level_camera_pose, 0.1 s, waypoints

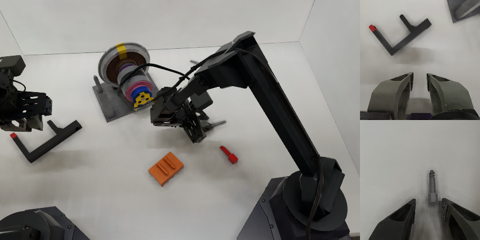R 84 694 461, 72 63 29, 36 1 -93, 30. L -350 511 329, -3 99 16, 99 1 14, 21. Camera 715, -1 83 56, 100 1 0
R521674365572563529536501407030 L412628332497599516599501514021

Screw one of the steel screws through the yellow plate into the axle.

R523675365573562528536501407030 L412628332498599516599500513022
